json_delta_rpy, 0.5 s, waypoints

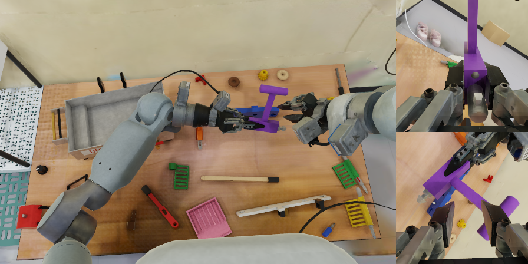R 420 -207 290, 44 40 -80, 57 57 59, 32. L 430 -169 197, -16 -98 -9, -84 9 54, 16. Camera 101 26 965, 38 -2 -92, -6 -100 0

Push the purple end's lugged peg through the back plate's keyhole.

{"right": {"position": {"x": 30.3, "y": -10.1, "z": 26.7}, "rotation": {"roll": 18.5, "pitch": 25.0, "yaw": -18.7}, "grip": 0.33}, "left": {"position": {"x": 0.2, "y": -1.0, "z": 0.2}, "rotation": {"roll": -0.6, "pitch": 0.4, "yaw": 0.0}, "grip": 0.00}}
